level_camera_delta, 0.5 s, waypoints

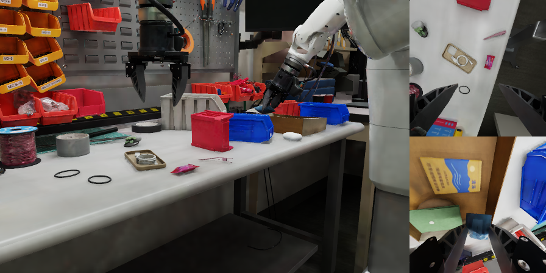R 227 163 1296, -46 88 13, -66 -24 -71, 33. L -102 73 748, 0 100 0, 85 0 -52, 82. Camera 239, 0 20 98, 100 0 0

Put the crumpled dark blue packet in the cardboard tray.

R502535497499500499515 L500500500
